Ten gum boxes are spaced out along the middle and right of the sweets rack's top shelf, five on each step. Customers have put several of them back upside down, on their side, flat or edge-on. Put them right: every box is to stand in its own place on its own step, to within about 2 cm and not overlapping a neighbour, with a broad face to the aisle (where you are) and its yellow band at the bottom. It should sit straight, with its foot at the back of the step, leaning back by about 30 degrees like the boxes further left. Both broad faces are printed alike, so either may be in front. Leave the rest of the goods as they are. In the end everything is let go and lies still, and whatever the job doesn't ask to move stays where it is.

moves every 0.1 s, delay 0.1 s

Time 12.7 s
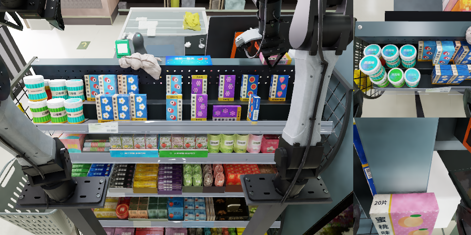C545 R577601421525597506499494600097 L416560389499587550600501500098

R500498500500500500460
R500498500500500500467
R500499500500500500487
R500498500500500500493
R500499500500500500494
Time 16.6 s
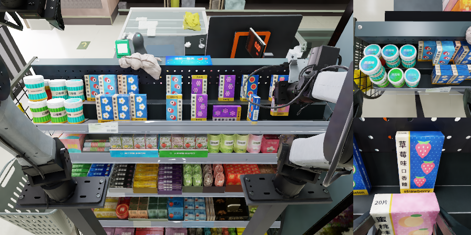C545 R584615392505566575600497497051 L416560389499587550600501500098

hold
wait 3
R500503501500500500500
R500506502502500500500
R501513502503500500500
R502519502504500500500
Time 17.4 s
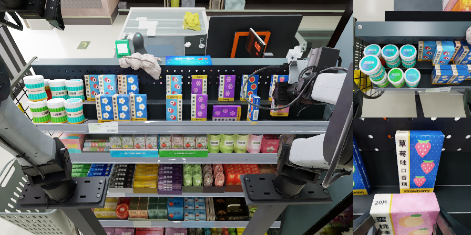C545 R584616392505565576600496497051 L416560389499587550600501500098

R503517503504500500500
R503511504504500500500
R502503505504500499500
R501502503
R500502502
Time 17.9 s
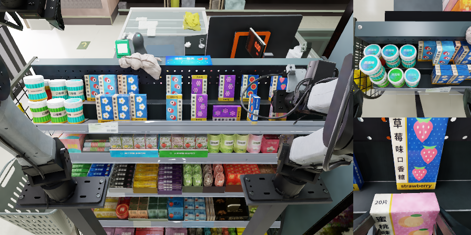C545 R585621392505562578600497496051 L416560389499587550600501500098

R500502502
R501502501500500500526
R501502501500500500526
R500502500499500500515
R500502499
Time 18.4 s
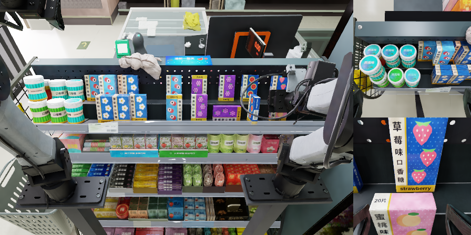C545 R585621393505561579600496496076 L416560389499587550600501500098

R499502499
R499502499
R497504491494500502500
R495505483490501504500
R496492477483502504500
R498477474479503503500
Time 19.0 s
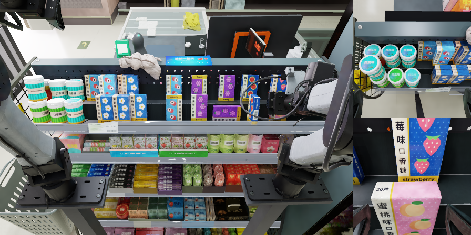C545 R584623390504566575600499497076 L416560389499587550600501500098

R496466476471504501500
R489470473463504500500
R474481471456503501486
R465488469452505502486
R460492472454504501478
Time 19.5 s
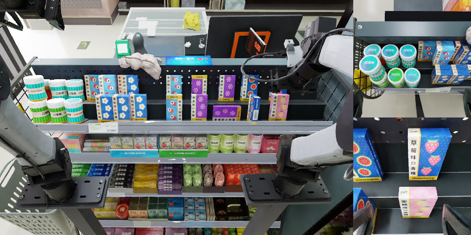C545 R577606389502588547600498499063 L416560389499587550600501500098

R459488477457504500485
R468497484467503499491
R475506490475503499500
R489513488483503499500
R497513489490502498500
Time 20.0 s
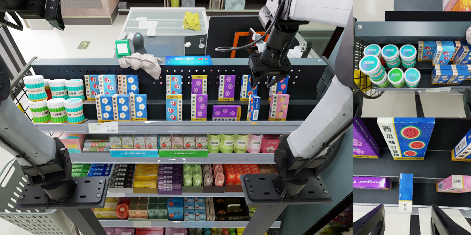C545 R563606390499599514600500503047 L416560389499587550600501500098

R500505492495502498500
R501502492496501498500
R501502492497501498500
R501502492497501498500
R501502492497501498500
R501501492496501498500
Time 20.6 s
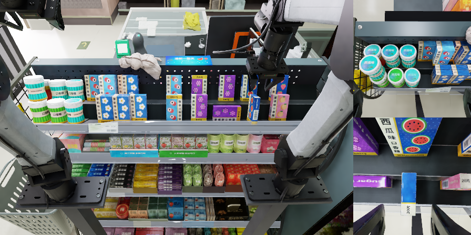C545 R562608390500599510600500501047 L416560389499587550600501500098

R501501492497501498500
R502501493497501499500
R501501495
R501500497
R501500498
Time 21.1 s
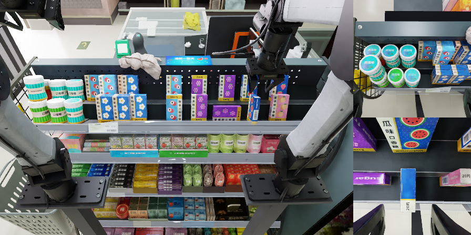C545 R562608388501600509600499501047 L416560389499587550600501500098

hold
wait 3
R500503501
R499506502
R499514502
R499520505
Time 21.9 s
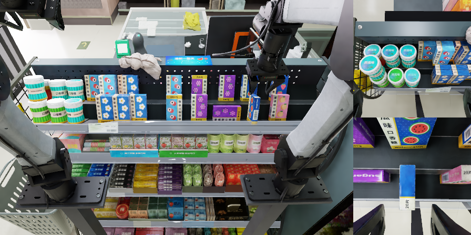C545 R563610387501600506600499501047 L416560389499587550600501500098

R499525507
R498526509
R498520510503500500500
R499514511504500500500
R499507511504500500494
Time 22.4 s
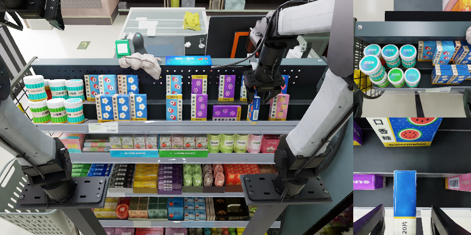C545 R563618386501600505600498501047 L416560389499587550600501500098

R499504509503500500493
R499502507502500500481
R499502505501500500485
R499502505501500500478
R499502505501500500485
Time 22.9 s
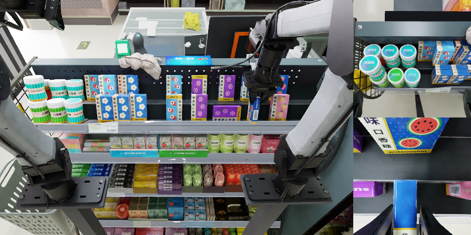C545 R563619388501600506600499501023 L416560389499587550600501500098

R499501504501500500492
R499501504501500500495
R499501504501500500495
R499501504501500500495
R499497503502500500505
R499493502503500500500
R498485501507497501500
R496476500511494502500
R493470498515482507500
R490469496515470511500
